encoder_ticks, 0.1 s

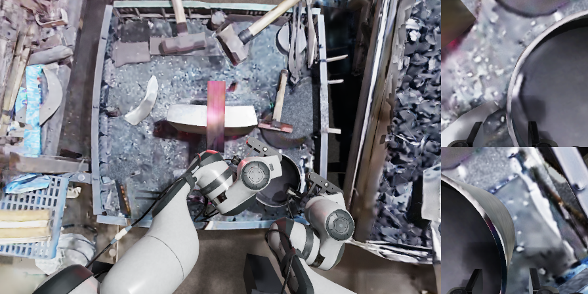R joints 12 10 -11 -151 11 165 14, 450 -304 192, 9 1 -100, -39 -92 -4, 46. L joints -32 34 -7 -106 5 144 -19, 519 -113 198, 6 -6 -100, -38 -92 3, 45. Camera 506 -10 1160, 8 1 -100, 17 -99 0
2181,2156,1928,328,2168,3926,2206,46,1689,2440,1968,841,2109,3689,1827,45

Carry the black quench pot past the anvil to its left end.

2163,2226,1956,360,2210,3959,2172,45,1682,2506,1975,884,2114,3719,1826,45
